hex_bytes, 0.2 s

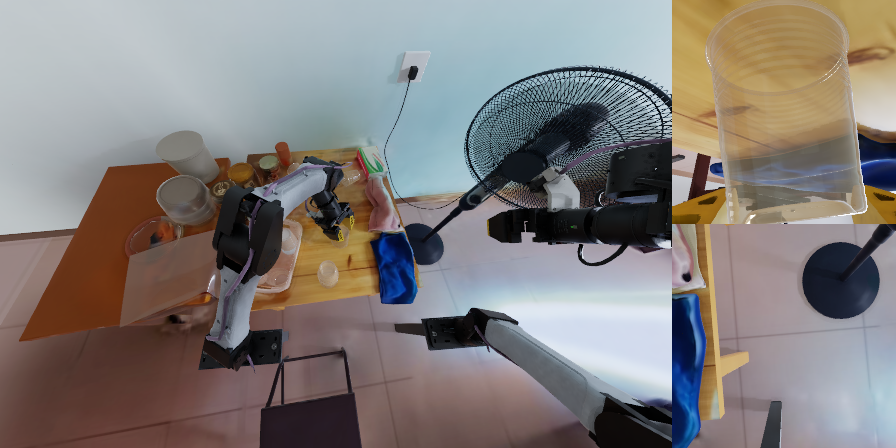R 406 359 190, -2 89 45, 100 -1 7, 94. L 48 567 265, 47 80 -37, 55 6 83, 45. Camera 638, 3 89 46, 100 -3 0

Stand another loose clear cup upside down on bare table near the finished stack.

80080080080080080000D7DC80A7D976679B87C912
